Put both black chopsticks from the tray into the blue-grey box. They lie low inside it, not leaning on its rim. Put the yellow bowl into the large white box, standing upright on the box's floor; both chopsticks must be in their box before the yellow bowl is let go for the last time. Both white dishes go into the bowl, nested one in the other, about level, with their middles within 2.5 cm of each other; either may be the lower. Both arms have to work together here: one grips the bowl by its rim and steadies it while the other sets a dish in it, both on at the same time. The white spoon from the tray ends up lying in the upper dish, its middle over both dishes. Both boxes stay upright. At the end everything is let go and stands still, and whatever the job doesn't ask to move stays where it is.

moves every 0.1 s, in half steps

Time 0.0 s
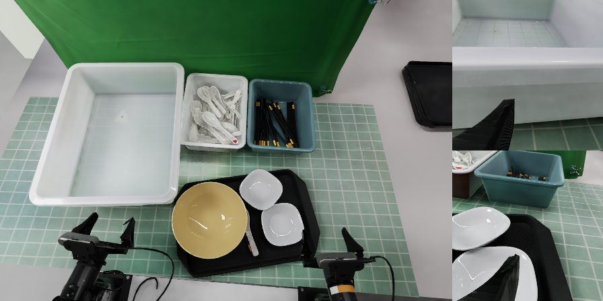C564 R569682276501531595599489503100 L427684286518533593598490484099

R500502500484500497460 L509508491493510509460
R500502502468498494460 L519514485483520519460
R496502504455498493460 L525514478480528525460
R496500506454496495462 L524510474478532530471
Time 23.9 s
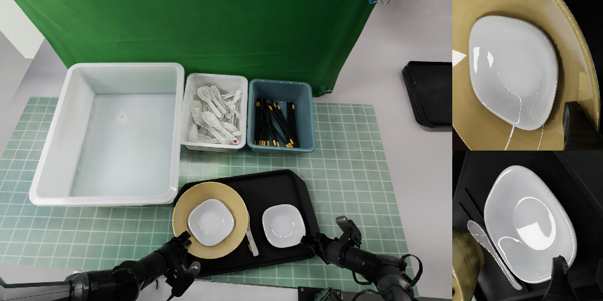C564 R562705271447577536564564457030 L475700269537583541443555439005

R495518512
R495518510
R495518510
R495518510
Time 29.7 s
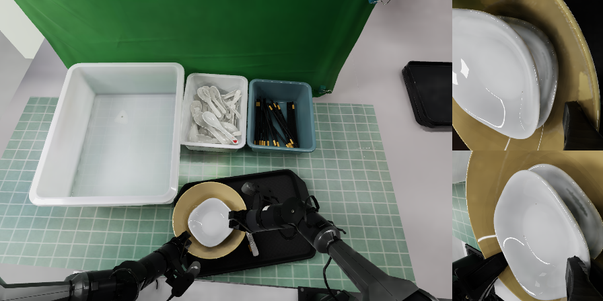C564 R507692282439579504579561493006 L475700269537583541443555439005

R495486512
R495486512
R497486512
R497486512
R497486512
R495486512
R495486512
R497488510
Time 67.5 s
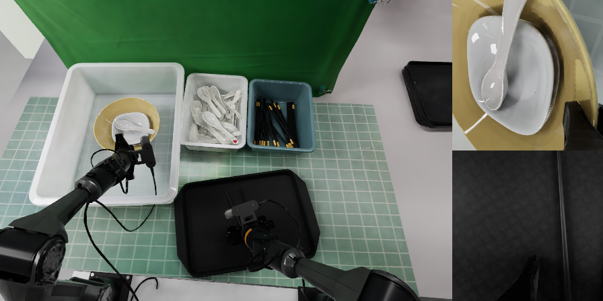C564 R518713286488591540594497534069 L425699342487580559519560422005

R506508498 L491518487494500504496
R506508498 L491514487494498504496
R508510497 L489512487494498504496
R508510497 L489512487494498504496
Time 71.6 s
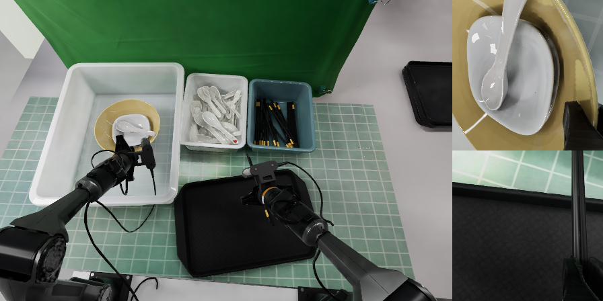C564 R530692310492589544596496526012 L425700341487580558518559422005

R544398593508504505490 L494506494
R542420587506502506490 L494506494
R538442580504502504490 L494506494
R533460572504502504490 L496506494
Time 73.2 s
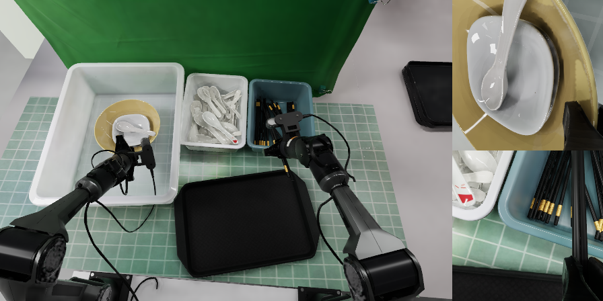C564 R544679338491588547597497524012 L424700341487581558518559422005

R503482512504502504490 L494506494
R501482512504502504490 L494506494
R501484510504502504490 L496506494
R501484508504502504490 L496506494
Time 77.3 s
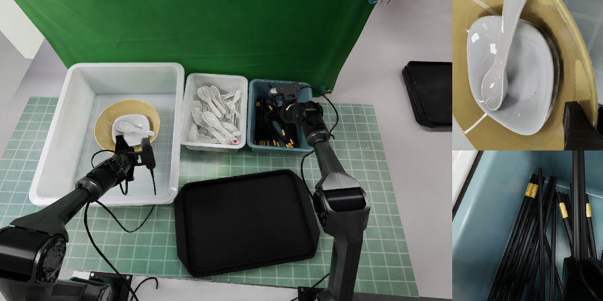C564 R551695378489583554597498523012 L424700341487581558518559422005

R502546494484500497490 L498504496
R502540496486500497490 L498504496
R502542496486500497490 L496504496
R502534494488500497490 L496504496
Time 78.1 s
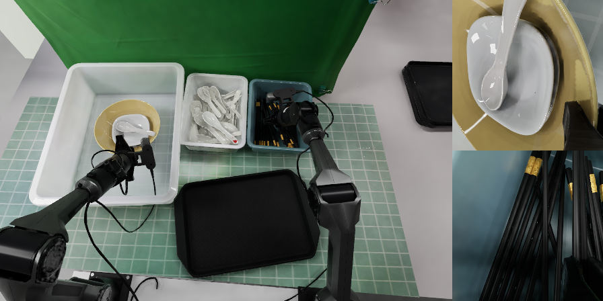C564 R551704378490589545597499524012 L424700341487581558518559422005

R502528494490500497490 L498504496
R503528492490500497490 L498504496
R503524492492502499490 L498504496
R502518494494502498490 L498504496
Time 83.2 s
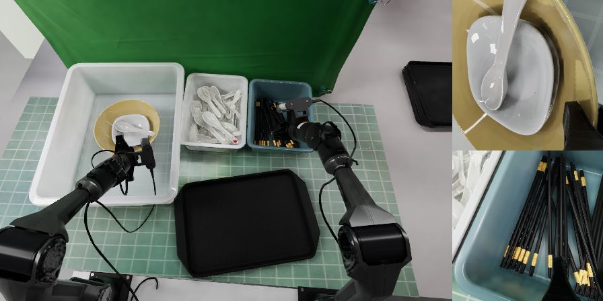C564 R551682356486579559597499524030 L424700341486581558519559422005

R509482491510502501500
R508482495508502501500
R508484501506502502500
R506484506506502502500
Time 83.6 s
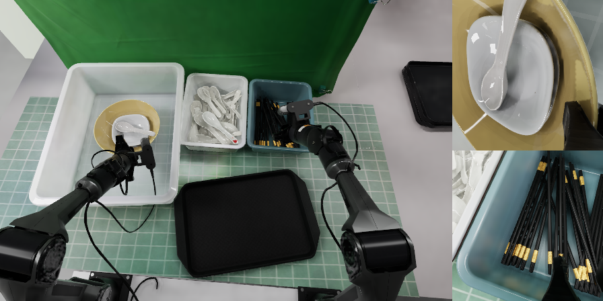C564 R552681355486578560597499524030 L424700341486581558519559422005

R506486506506502502500
R506486506
R506486506
R506486506
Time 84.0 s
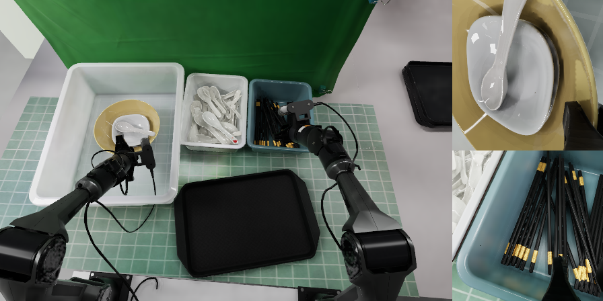C564 R552681355486578561597499524030 L424700341486581558519559422005

R506488506
R507488508
R504490506
R504490504
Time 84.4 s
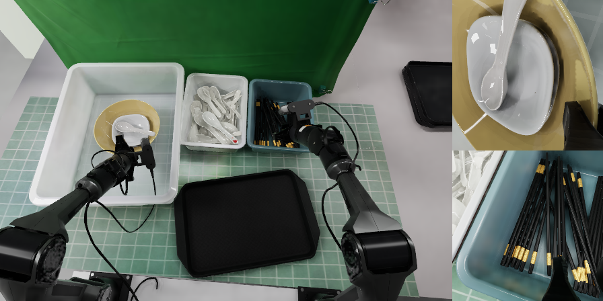C564 R552680355486578562597499524030 L424700341486581558518559421005

R504492504
R504492504
R504492504
R504492504
R504492504
R502492504
R502494502
R500496502
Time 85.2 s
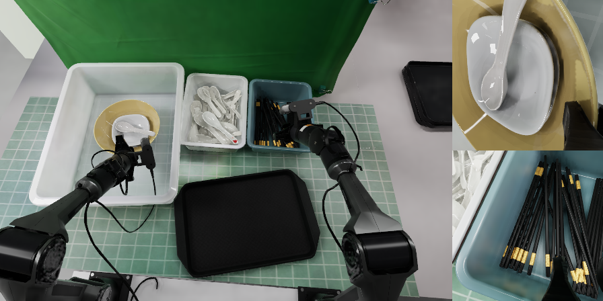C564 R553680355486577562597499523030 L424700341486581558518559421005

hold
L500502500500500500538
L500502500500500500538
L504500500502500498527
L512500503502504496507
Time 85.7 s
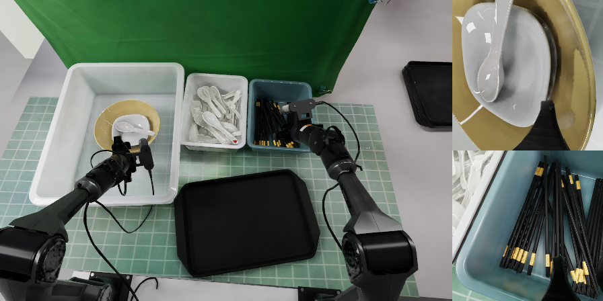C564 R553680355486577562597499523030 L422701340483581556519558421042

L514498505504504496500
L515496507504504496500
L517496507504504496500
L517496507504504496500
L517496507504504496500
L517466491506504496500
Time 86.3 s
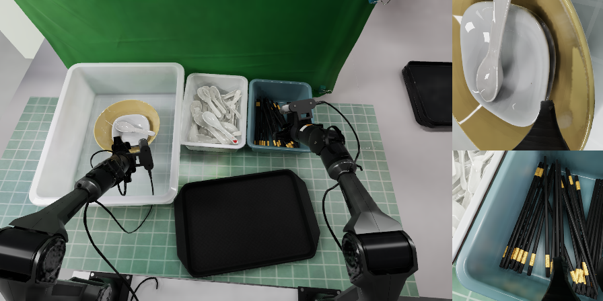C564 R553679355486577562597499523030 L422701340483581556519558421042

L520436475506502496500
L518412473506502496500
L518402477508502495500
L519396489508504493500
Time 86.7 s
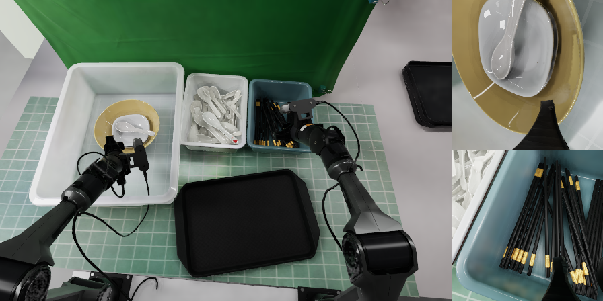C564 R553679355486577563597499523030 L421689334482581556520558421042

L522390498511506491500
L528388496511510487500
L530388494511512487500
L526422498509510489500
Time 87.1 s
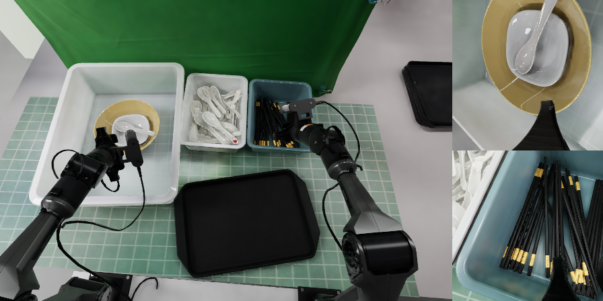C564 R553679355486577563597499523030 L424673332488581558520559422042

L518454505508506493500
L513476509508502495500
L511482511508502495500
L511480513510502495500
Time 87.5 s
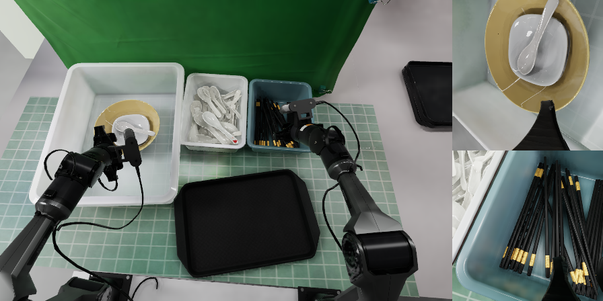C564 R553679355486577563597499523030 L424671331489581557519558421042

L511480513510502495500
L511480513510502497500
L511480513510502497500
L511480513510502495500
L511480513510502495500
L511478513510502497500
L511480513510502497500
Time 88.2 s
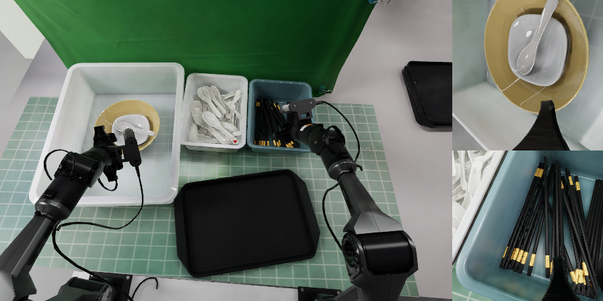C564 R553679355486577563597499523030 L424671331489581557520558421042

L511480513510502495500
L511478515510502497500
L511478515510502497500
L511478515510502495500
L511480515510502497500
L511480513510502497500
L511480513510502497500
L511480515510500495500
L511480515510500495500
L511480513510500495500
L511480513510502497500
L511480515510502497500
L509480515510502497500
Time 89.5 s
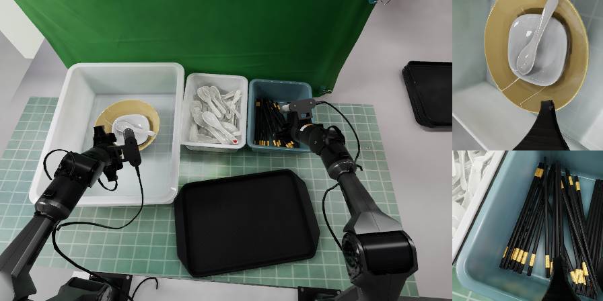C564 R553679355486577563597499523030 L424671331489581557520558421042

L511480513510502497500
L511480513510502497500
L511480515510502497500
L511480515510502497500
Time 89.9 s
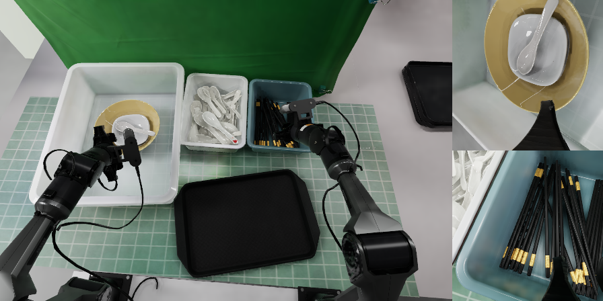C564 R553679355486577563597499523030 L424671331489581557520558421042

L511480515510502497500
L511480513510502497500
L511480513510502497500
L511480515510502497500
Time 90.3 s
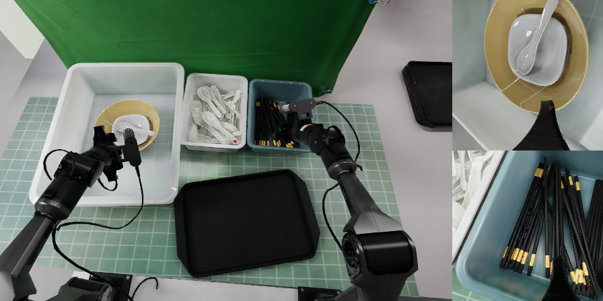C564 R553679355486577563597499523030 L424671331489581557520558421042

L511480515510502495500
L511480513510502497500
done
